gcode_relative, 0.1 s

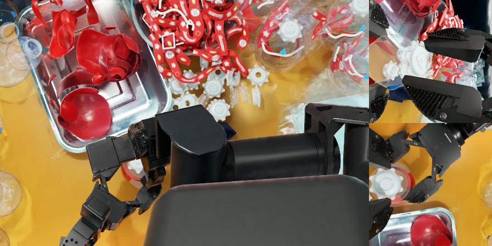R 264 98 174, 0 31 -95, 100 1 0, 49. L 268 96 107, 57 -73 -38, -78 -62 0, 67. Camera 145 39 1148, 17 -5 -98, -30 -95 0

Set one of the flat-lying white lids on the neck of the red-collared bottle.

T1 G91 G1 X0.0 Y0.0 Z0.0 A0.0 B0.0 C0.0 S11.7
T2 G91 G1 X0.0 Y0.0 Z0.0 A0.0 B0.0 C0.0 S60.6
